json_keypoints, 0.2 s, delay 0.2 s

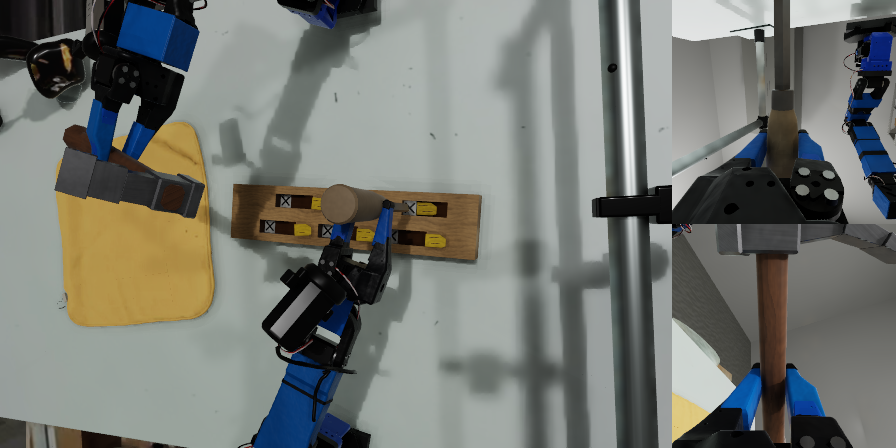R 90 -69 356, 33 94 1, 29 -11 95, 16. L -106 -25 202, -32 -95 -7, 95 -32 1, 29. Camera -273 -21 699, 38 2 -93, -92 -3 -38
{"right": {"points": [50.6, -181.9, 354.8, 84.8, -66.5, 338.6, 95.4, -70.6, 373.3]}, "left": {"points": [-67.5, 88.6, 210.5, -82.6, -32.6, 202.5, -128.6, -17.1, 202.2]}}

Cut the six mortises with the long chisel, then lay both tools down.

{"right": {"points": [50.6, -182.0, 355.0, 87.1, -67.6, 346.7, 92.9, -69.8, 365.7]}, "left": {"points": [-72.6, 87.1, 208.1, -102.9, -29.1, 200.0, -121.8, -22.5, 199.9]}}
